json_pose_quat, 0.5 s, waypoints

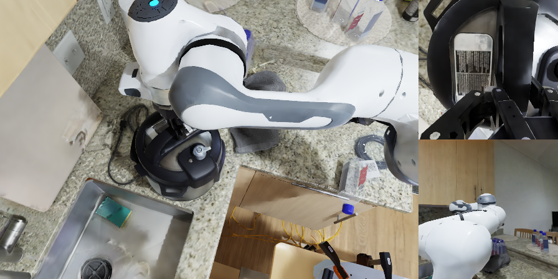R 642 -292 431, 0 0 -100, -82 58 0, 30. Camera 485 -5 1014, 11 -44 -89, -96 -27 1
{"arm": {"position": [0.642, -0.292, 0.431], "rotation": [0.000, -0.460, 0.888, -0.001], "gripper": 0.030}}

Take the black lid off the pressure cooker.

{"arm": {"position": [0.641, -0.293, 0.476], "rotation": [0.001, -0.458, 0.889, 0.000], "gripper": 0.000}}
